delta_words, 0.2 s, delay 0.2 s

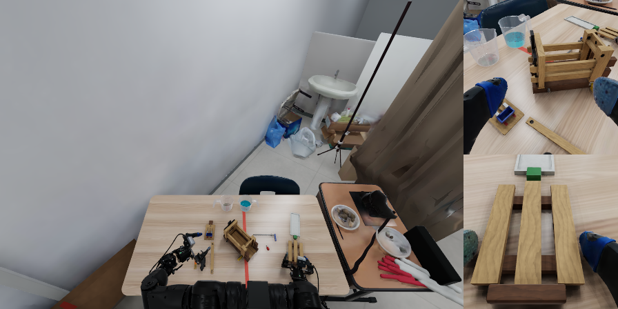R 376 1204 380, 19 34 92, 98 1 -21, 92. L -131 1034 396, 79 20 57, 58 1 -81, 79. Camera 1221, 0 71 71, 100 -1 0

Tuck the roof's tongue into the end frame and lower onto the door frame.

R right 1 down 3 away 3 tipaway 0 close 49 L right 0 tipaway 0 open 1
